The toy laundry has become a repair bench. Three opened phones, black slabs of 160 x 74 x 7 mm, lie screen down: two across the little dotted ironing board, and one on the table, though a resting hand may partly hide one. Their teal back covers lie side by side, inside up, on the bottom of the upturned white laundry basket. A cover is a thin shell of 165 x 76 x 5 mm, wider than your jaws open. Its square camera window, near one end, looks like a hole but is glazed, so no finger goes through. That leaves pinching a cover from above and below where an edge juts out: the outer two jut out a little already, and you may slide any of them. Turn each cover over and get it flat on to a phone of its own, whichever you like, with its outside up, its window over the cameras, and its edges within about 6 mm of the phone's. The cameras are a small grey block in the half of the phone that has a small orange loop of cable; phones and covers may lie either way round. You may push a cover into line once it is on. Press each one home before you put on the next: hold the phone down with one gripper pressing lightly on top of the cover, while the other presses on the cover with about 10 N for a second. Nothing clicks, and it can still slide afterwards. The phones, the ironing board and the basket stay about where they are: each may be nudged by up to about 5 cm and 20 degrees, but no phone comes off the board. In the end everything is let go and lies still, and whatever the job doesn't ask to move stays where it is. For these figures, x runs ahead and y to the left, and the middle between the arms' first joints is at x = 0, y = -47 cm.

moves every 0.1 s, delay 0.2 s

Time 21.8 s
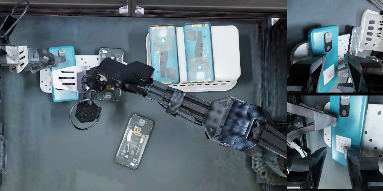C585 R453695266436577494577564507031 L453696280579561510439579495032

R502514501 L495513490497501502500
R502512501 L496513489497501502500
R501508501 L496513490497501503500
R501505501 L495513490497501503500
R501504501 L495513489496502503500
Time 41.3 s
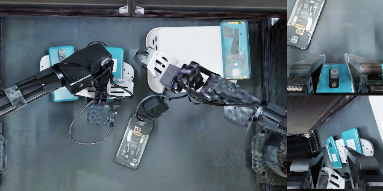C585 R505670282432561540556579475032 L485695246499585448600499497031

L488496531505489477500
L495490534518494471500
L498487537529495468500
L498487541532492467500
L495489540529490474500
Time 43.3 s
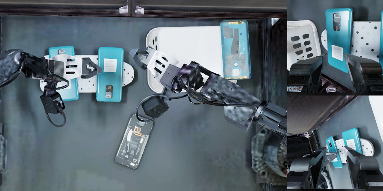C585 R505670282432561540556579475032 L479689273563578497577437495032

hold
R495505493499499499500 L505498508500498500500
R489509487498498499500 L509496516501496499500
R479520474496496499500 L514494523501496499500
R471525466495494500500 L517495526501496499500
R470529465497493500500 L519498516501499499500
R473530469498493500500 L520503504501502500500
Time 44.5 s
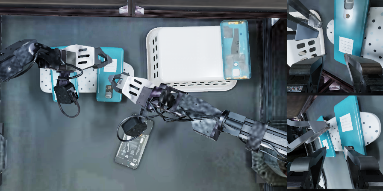C585 R490687267428563530558578476032 L486690279563577499577437498032

R496514500 L504511496
R498512499 L503508496
R499511498 L503506495
R500511498 L502507495
R500509498 L503509495
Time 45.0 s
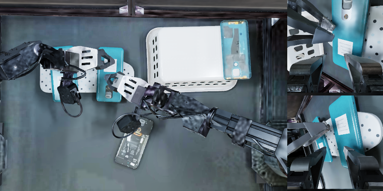C585 R487693269427562530557579476032 L488693279564577499577436496032

R501509497 L502512494
R503509496 L502513495
R503508496 L502513494
R505508496 L503511495
R504507495 L500514493
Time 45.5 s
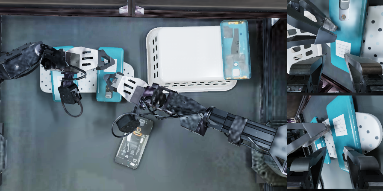C585 R487696269427561531556579476032 L488695279564577499577436496032

R503505496 L498517491
R503505496 L496519490
R503505497 L494522489
R503505497 L494520490498501503500
R503504497 L494519490498501504500
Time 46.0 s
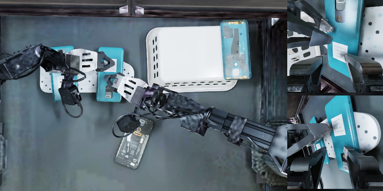C585 R487696269427561531556579476032 L487697279566576500575435495031

R503503497 L495519490498502505500
R502503497 L495518490498502505500
R501503498 L494518490498503504500
R502502498 L495519490498503504500
R501502498 L495519490498503504500
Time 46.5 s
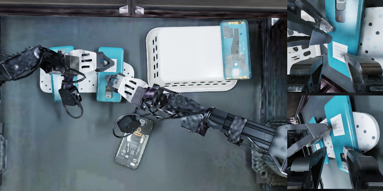C585 R487697268427561531556579476031 L487697279566575501575434496031

L495518490498503504500
R500501498 L495518490498502504500
R500501498 L495517491498502504500
R501502498 L495518490498503505500
R501502499 L495518490498503505500
L495519490498503504500
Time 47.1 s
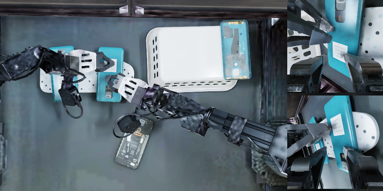C585 R487697268427561531556579476031 L487697279566575501575434496031

R501502499 L495518490498503504500
L495518490498503504500
L495518491498503504500
R500501498 L495518490498503504500
L495519490497503504500
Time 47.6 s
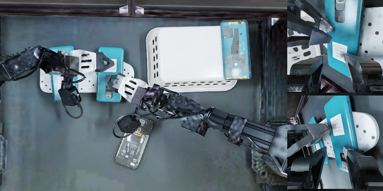C585 R487697268427561531556579476031 L487697279566575501575434496031

L496518490498503504500
L495518491498502504500
L495518490498503505500
R499493499 L499510493498503504500
R498484499 L503502496498503504500
R501479498 L504490497498503504500
R502473497 L505478497499503503500
R511472494502498501500 L502470499501502500500
R520476488504497500500 L499465501502500497500
R538482482506494500500 L496474492501501496500
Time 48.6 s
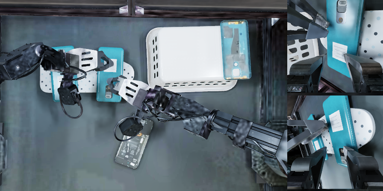C585 R490694266429565528560576475031 L486695278562578497578438499031

R551485477507493500500 L493484483500502496500
R558483480509491503500 L494496463500509498500
R560482484511490505500 L497502447501516500500
R553474495514489510500 L500507430500522501500
R546466506514490514500 L500509419499524500500
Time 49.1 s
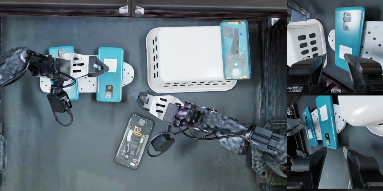C585 R510690256428564526563577487031 L484687271565576495575435495031

R539451519515490520500 L498511417497524500500
R535440526516488524500 L496511417497523499500
R539444531516489522500 L493511416497523499500
R544452532515491518500 L492510416497523499500
R551466533512495513500 L491509421496522499500
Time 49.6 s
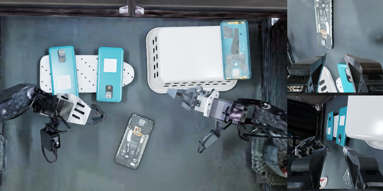C585 R530672261411538525541590513031 L483691238560575472569434471031

R556477535510499509500 L489508425496520498500
R561488537507501505500 L489507439497517499500
R564496538505501503500 L490507449498514499500
R568505535500498501500 L493505465499510499500
R570511532496495499500 L495505474499507500500
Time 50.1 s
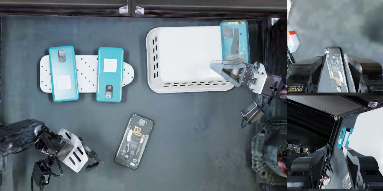C585 R553661276405519525526592529031 L480694208551572452557430456031

R569519523490492501500 L497503485499504500500
R565525516485489504500 L497503492
R550527510483488509500 L498504495
R537526507484488512500 L497504496
R519523505486489514500 L498504496
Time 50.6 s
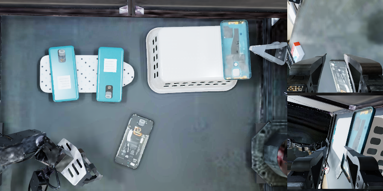C585 R581669287403520513522596519031 L479694201549570448553429454031

R510521506488491514500 L497504495
R498516505491494512500 L498503496
R490512504494496509500 L498503496
R484506503498498506500 L499503498
R484501504500499503500 L499502499
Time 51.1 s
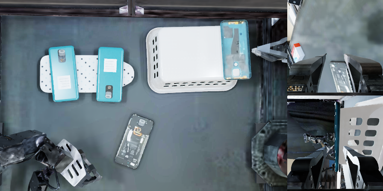C585 R586680288400504496504600500031 L479694200549570448553429453031

R489499503
R495499503
R499499503
R501499502
R502499502
